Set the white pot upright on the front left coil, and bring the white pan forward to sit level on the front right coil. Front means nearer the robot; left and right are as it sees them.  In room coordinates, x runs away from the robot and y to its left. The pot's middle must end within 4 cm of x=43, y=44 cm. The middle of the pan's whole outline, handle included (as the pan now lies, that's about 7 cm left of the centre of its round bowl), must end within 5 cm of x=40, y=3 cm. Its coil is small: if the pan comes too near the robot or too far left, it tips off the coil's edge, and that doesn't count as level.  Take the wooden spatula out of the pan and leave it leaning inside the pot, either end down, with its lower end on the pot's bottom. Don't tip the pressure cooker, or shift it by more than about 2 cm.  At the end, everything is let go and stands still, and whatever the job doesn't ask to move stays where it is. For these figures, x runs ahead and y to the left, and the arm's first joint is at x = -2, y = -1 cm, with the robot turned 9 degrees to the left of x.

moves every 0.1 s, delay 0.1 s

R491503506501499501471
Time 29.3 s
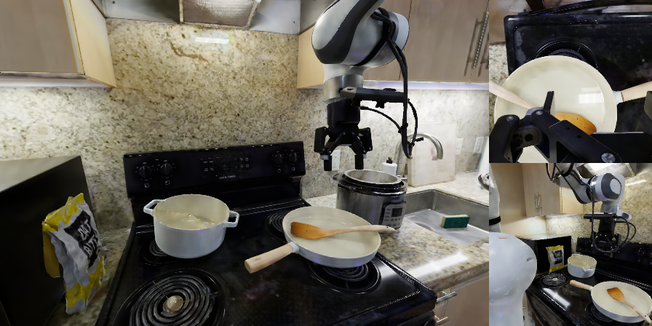C514 R560540373500597476404494474089e593436279

R481507513502498501471
R461513526503497503474
R444519536504495504484
R431524544504494505494
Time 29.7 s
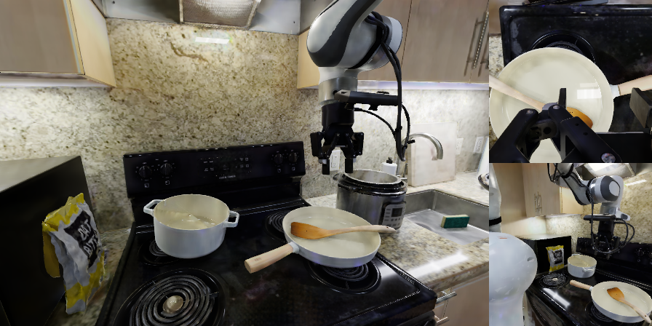C514 R555542376499598479404493472063e591436282

R425527549504494505500
R423528552504494506500
R423528554504494506500
R424528555504494506500
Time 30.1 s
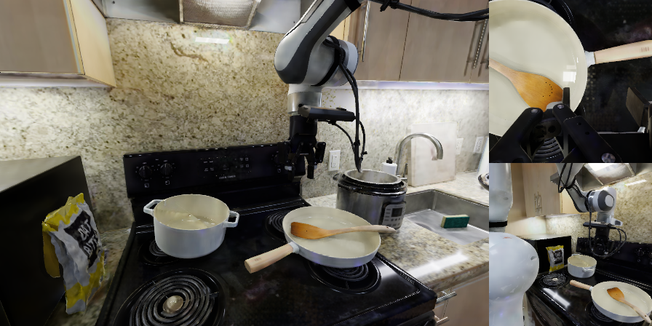C514 R534549389496599485407490465060e582440295

R424527555504494506500
R423527556505493506500
R422527556505493506500
R421528555505493506500
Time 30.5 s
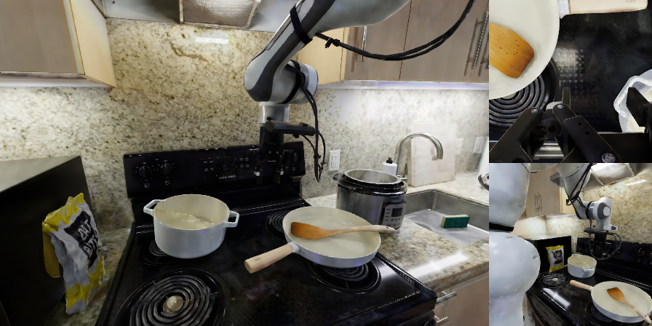C514 R513557403491599490409488460060e572448310

R421529555504493506500
R426535552504493506500
R430541549505493507500
R447542537504494506500
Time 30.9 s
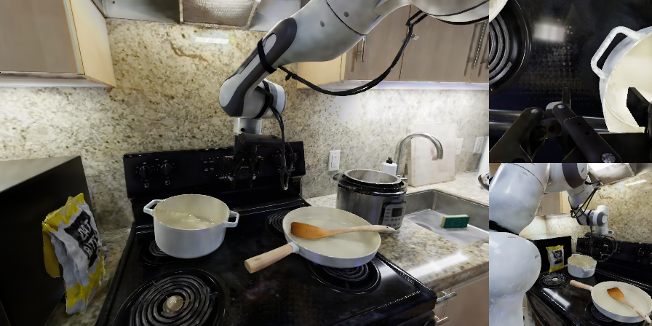C514 R493565417487599495413486454060e562461322

R462540525504494506500
R478526515502496504500
R487512509501497503500
R492500505501498502500
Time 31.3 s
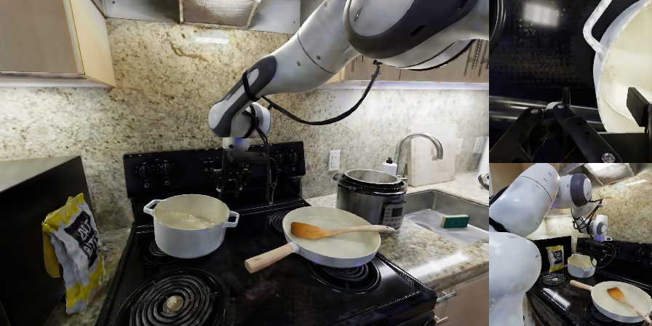C514 R483577424484599497415485450060e556473330

R493496503
R495497501
R496499500
R497500499
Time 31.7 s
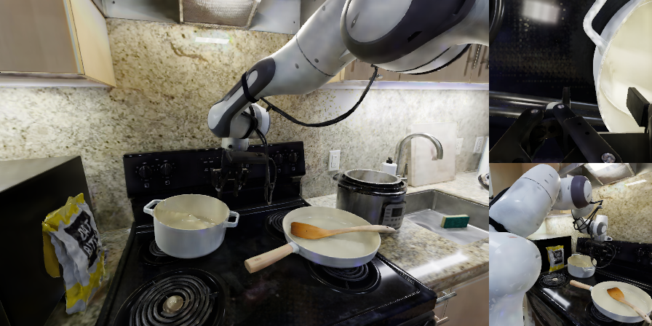C514 R482576425483599498416485449060e556474330

R497500500
hold
hold
hold
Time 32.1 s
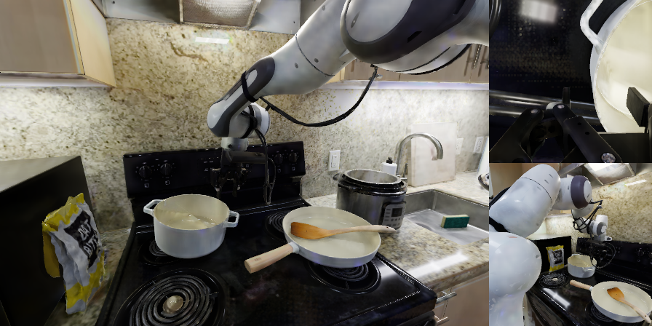C514 R481576425482598498416484448060e556474330

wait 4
R499510500
R498519500
R495531499
R494537499
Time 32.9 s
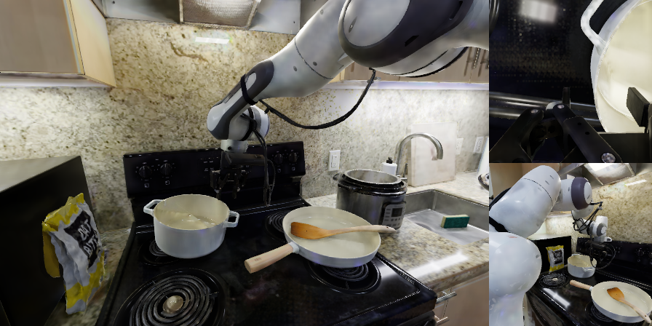C514 R481579425482598498416484448060e555476331

R493537500
R494526500
R494520501
R495515502
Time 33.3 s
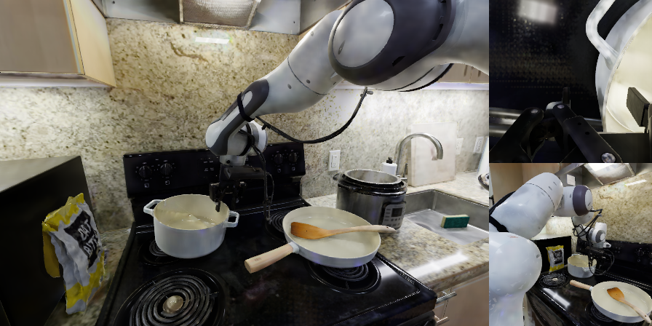C514 R479590424483598498416484448060e553480333

R495513501
R496512501
R496511501
R496510500
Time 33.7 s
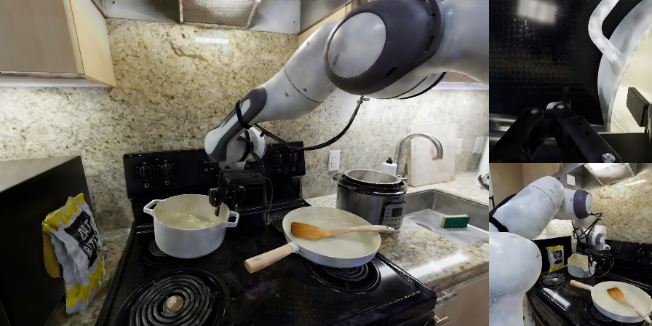C514 R478594424483598498416484448060e552483334

R496509500
R497509500
R497508500
R498505500
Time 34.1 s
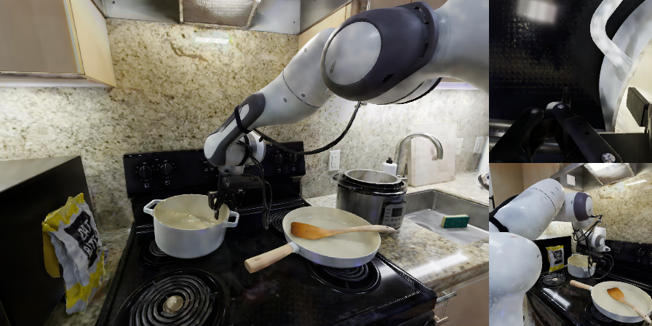C514 R478597424483598498416484448060e551485334

R498503500
R498500500
R498499500
hold
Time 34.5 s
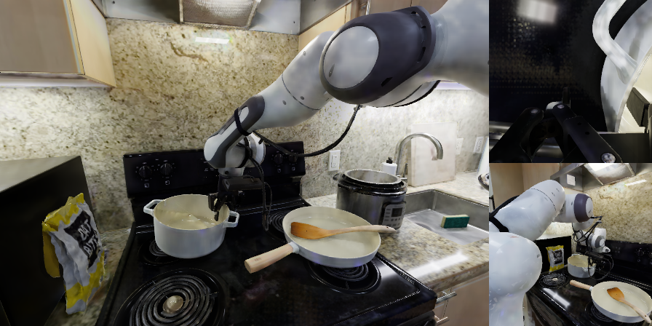C514 R477598425483598498416484448060e551486334

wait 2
R499500499500500501460
R499500499500500501460
R500500499500500500460
R501501499499500500460
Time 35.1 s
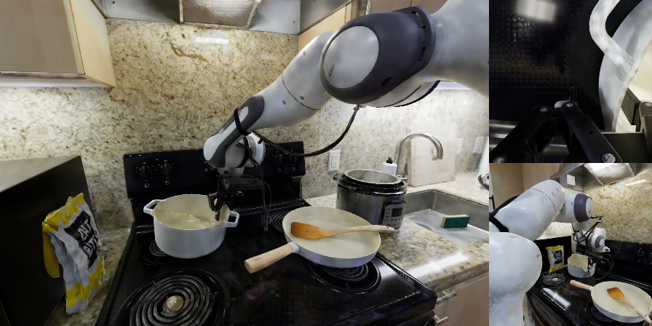C514 R477598425482598498416484448043e551486334

R501501499499500500462
R501500499499500500472
R501500500500500500482
R501499500500500500491
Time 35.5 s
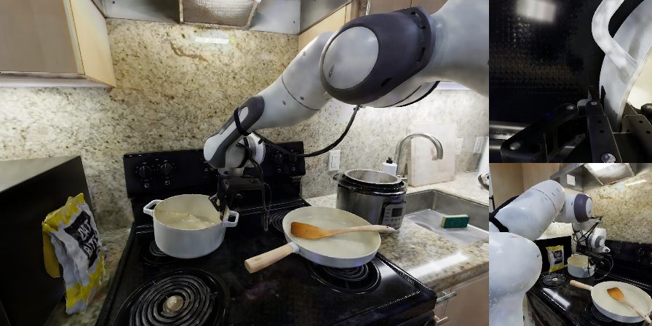C514 R477598425482598498416483448008e551486334

R502501500500500499492
R502502500500501499492
R502502500500501499492
R502502500
R502502500
R502502500
R502502500
R502492499498501499492
R502483499497500498492
R502466499494500496492
R503450500493500495493
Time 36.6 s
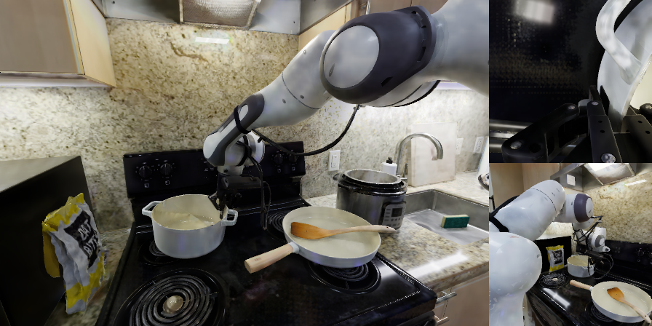C514 R477596424482598496416483448007e551486334

R502454503495500496493
R500461506
R494466506
R491468506
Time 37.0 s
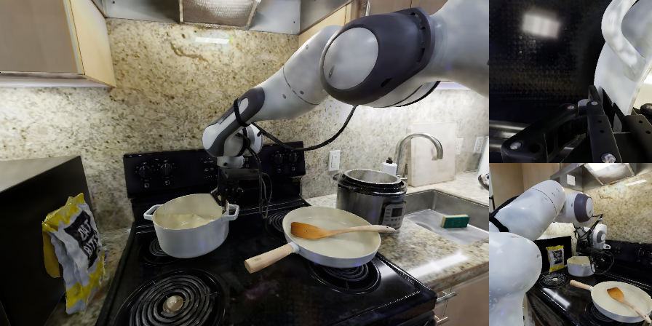C514 R480592423489599491416485448008e551486335

R490468505500501503492
R490468505500501503492
R491470504500501503492
R492476502
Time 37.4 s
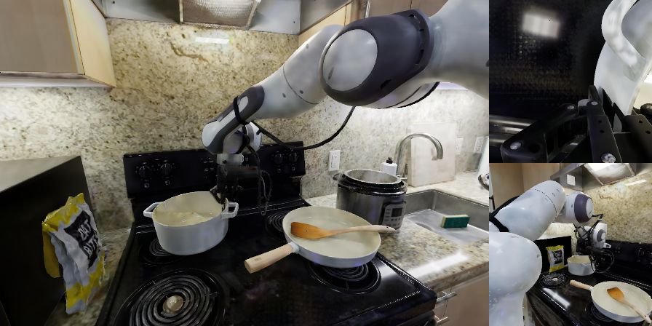C514 R479589424488599491416485449008e551487335

R495484499
R498492496
R499498494
R499501494
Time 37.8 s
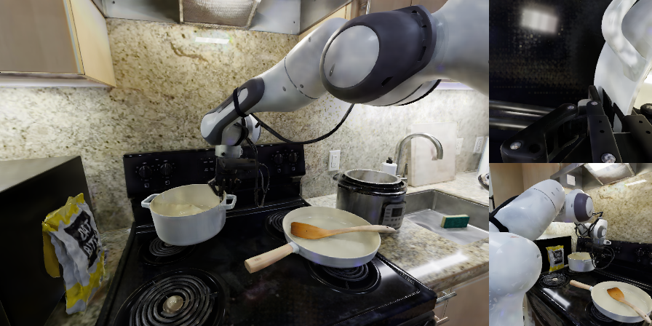C514 R477584426487599492415485449008e551486334

R500502495
R501502496
R501502497
R501500499
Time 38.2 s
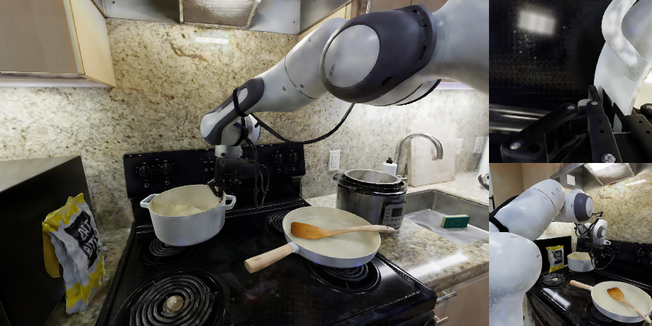C514 R477584424486599491415484449008e551486334

hold
R500498501
R500498502
hold
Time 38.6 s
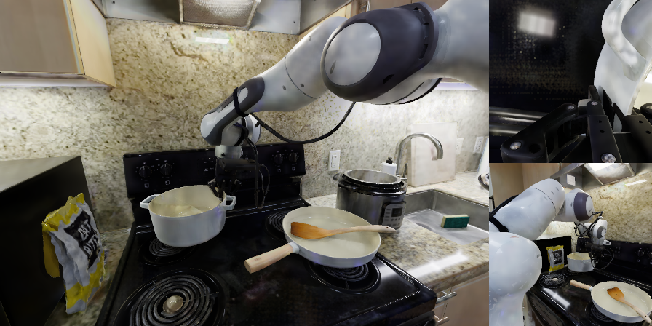C514 R477584424487599490415484449008e552485334

hold
R500502501
hold
hold
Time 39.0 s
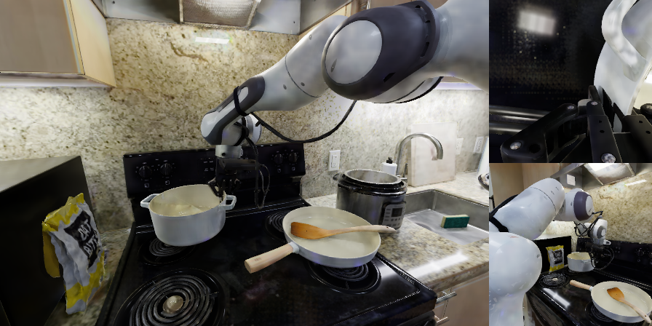C514 R477584424486599491415483450008e552485334

hold
hold
hold
hold
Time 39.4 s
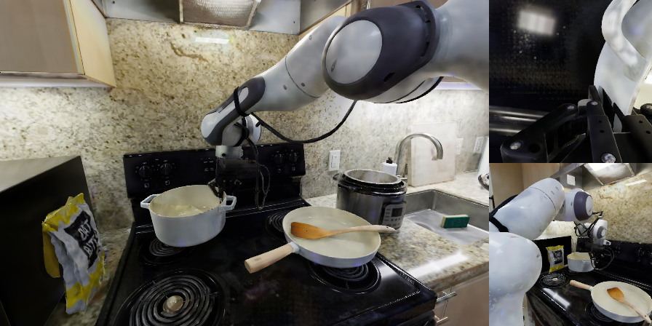C514 R477584424486599491416483449008e552484334

R500500492
R500500483
R501500467
R503499453499501499492
R505498440
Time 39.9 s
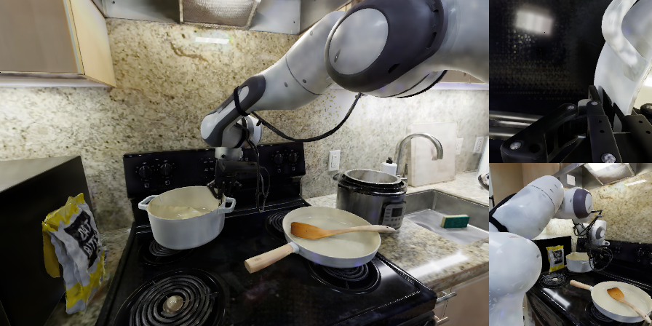C514 R477585420485598491416482449008e552481332

R506497432500503498492
R508497428500504498492
R510496427500505498492
R511496428500505498492
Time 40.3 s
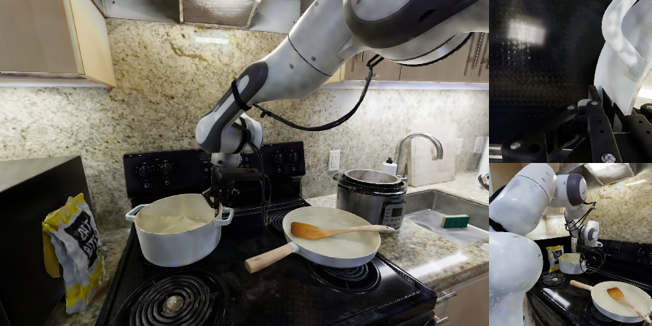C514 R475586403485598490416482449008e554470325

R512495431501505498492
R511494433502506499492
R510493435502506499492
R509492437502506499492
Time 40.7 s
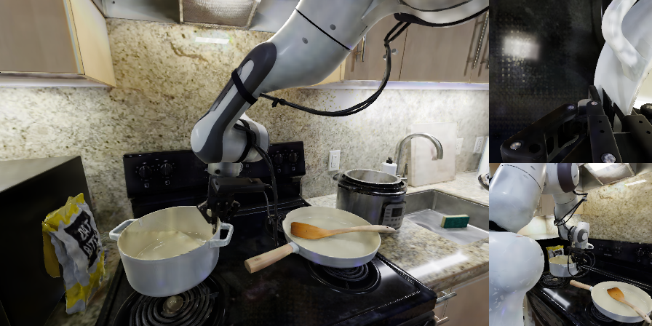C514 R477587382485598489415482450008e556459316

R507491440502505499492
R505493451502505500492
R503494462502505500492
R501498478503504500492
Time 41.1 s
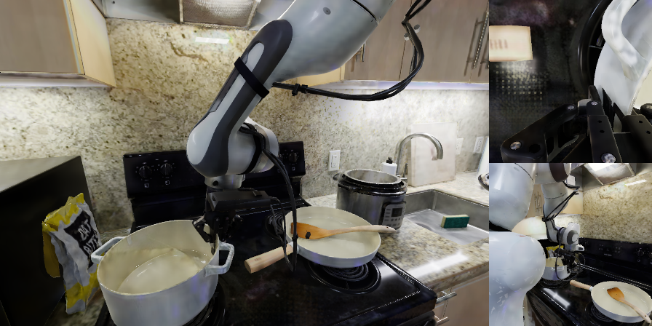C514 R478588363486598489414482452008e558453308

R500501490503504499492
R497504499503504499492
R495506505504503499492
R493508508504503499492
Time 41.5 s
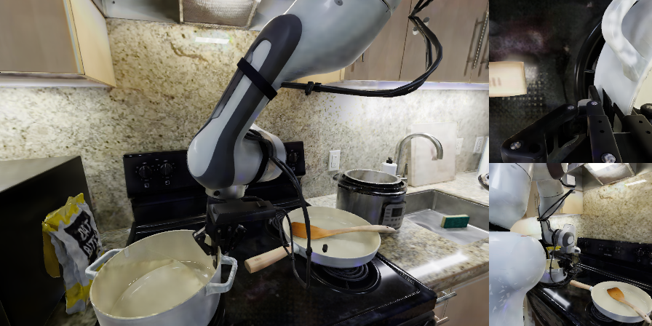C514 R481591356487599489413483453008e558451305

R491511510504502499492
R491508511504502499492
R490505511504502499492
R491503511504502499492
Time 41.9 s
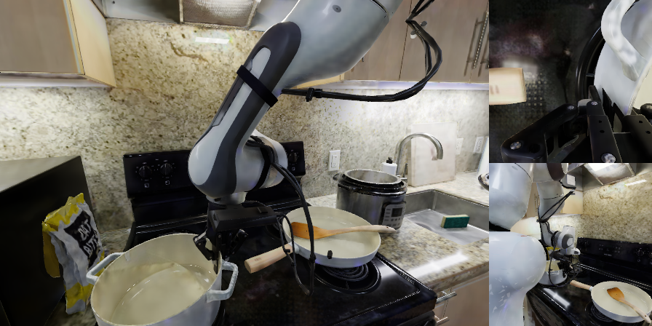C514 R481593356487599490413483454008e558452306

R492502511503502499492
R493502511503501499492
R493502511503501498492
R493502510503501498492
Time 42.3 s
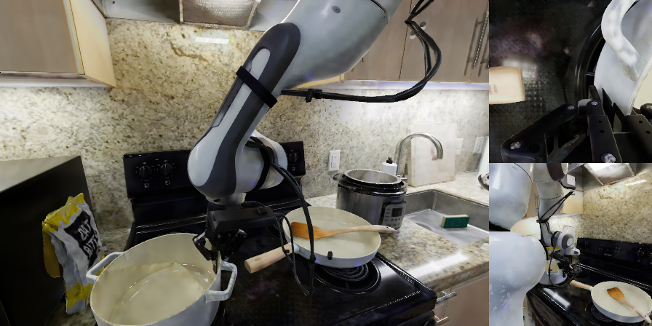C514 R480593356487599491413484454008e557452306

R494502509
R495503506
R498503504
R500503502
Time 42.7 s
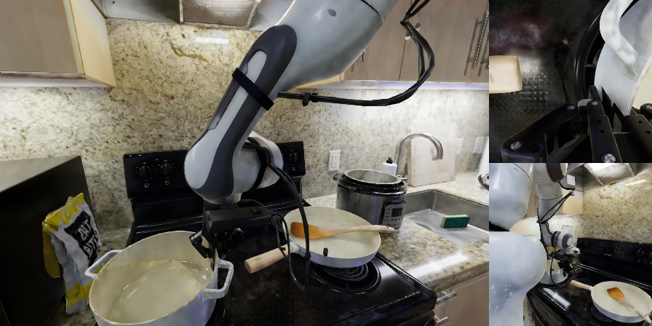C514 R478593358487599493412486455008e556453305

R502503500
R503502499
R504502498
R504502498
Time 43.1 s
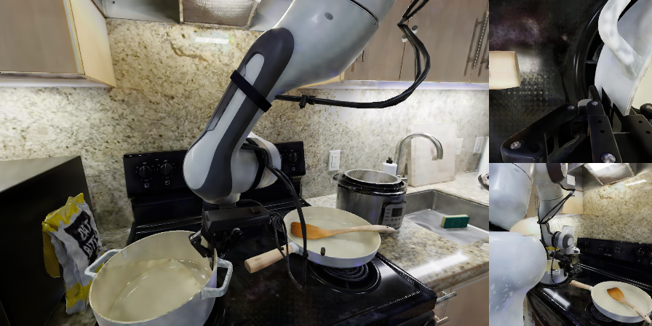C514 R478593359487599494412486455008e555453306

R503501498
R503501498
R503501498
R503500498
R503500498
R503500498
R502500499499500500537
R502500499500500500537
R502500499500500500535
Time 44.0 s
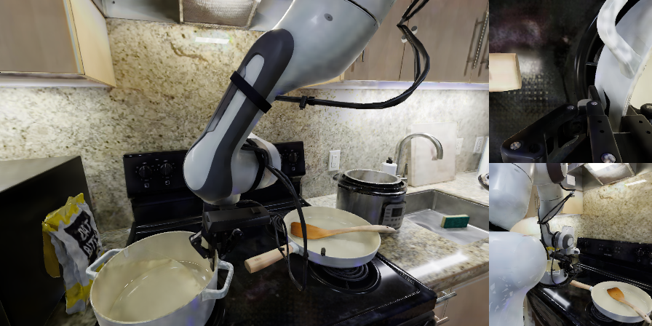C514 R478593359488599493412486455013e555453306

R503503497499500500526
R504506496499500499517
R504507497499500500507
R503506497
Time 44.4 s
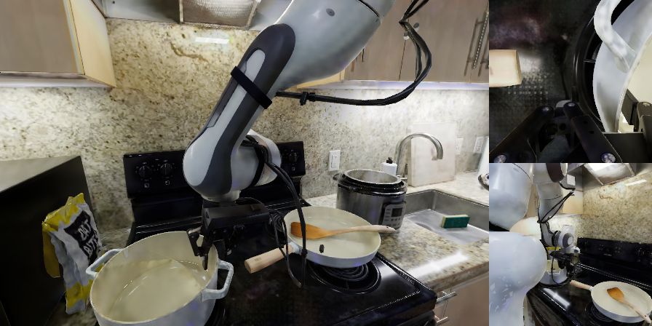C514 R478592359488599493412486455044e556453306

R502506498
R500504500
R499503501
R497502501
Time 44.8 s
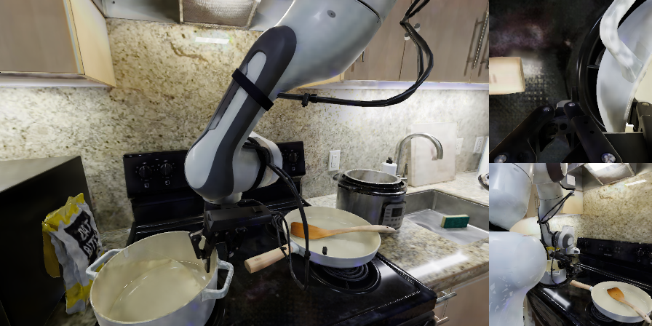C514 R479593358489599493412486455044e556453306

R497501501
R497501500
R498489500
R499477500
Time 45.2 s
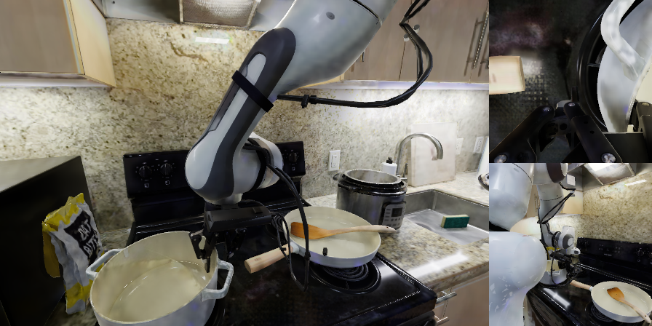C514 R479594359488599493412486455044e556453306

R500457500
R502439500
R509428501499499498500
R515423504499500497500
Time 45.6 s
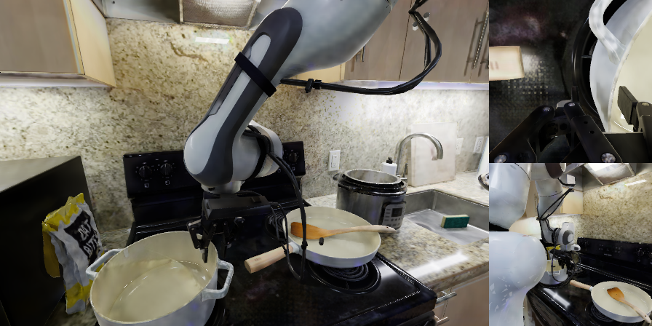C514 R478585360486599494412485455044e559450303

R535447518502504492500
R555473532504508487500
R570498543505511482500
R577513547506513480500
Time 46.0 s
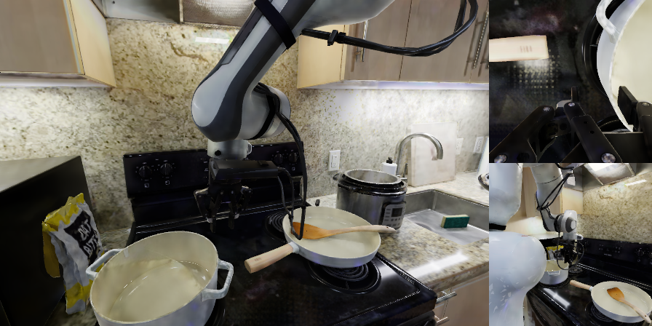C514 R486570365491600496410490457044e567444298

R578518548506514480500
R576519548506514480500
R572519547506513481500
R569519547506513481500
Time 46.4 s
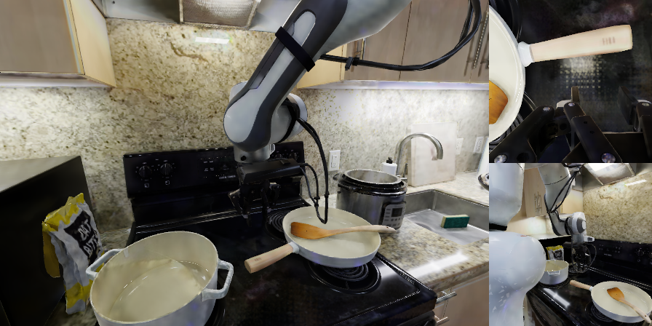C514 R509575379508600501405508469044e568445301

R555522539505510485500
R542525531504508488500
R527529521503505491500
R516532516503503494500
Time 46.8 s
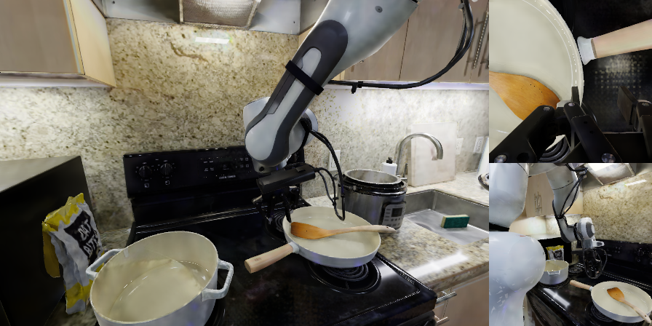C514 R526583388521598502405521477044e566448307

R510530514503502496500
R508526513503502497500
R508522513503501497500
R508519513504501497500
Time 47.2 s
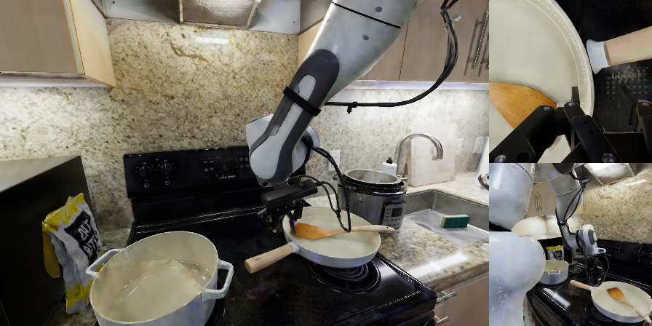C514 R529593389523597502405523479044e563452311

R508518513504501497500
R508518512503501497500
R507512511503501497500
R505506511503501497500
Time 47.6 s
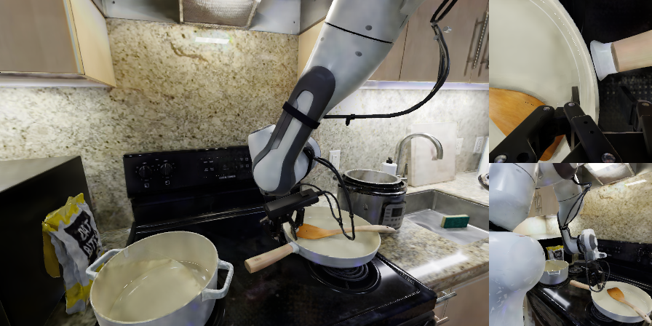C514 R531599390523597502405523479044e561455314

R503500511503501498500
R502497511503501498500
R502496511503501498500
R503496510503501498500
